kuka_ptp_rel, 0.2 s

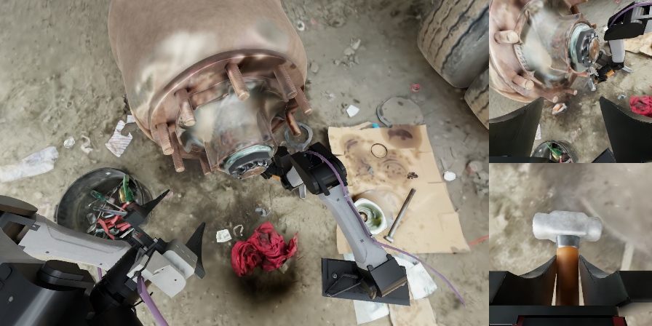R joints 32 173 84 50 -28 -23, 391 13 60, 33 76 -56, 92 -38 2, 33. L joints -110 52 66 -70 -72 -26, 103 132 633, 84 -48 -25, -54 -70 -47, 87. Camera 58 -1 1042, 33 7 -94, 9 -99 -4

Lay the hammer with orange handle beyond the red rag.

R: PTP_REL {A1 -0.58, A2 6.28, A3 3.00, A4 7.18, A5 -1.71, A6 1.91}
R: GRIP(0.0)
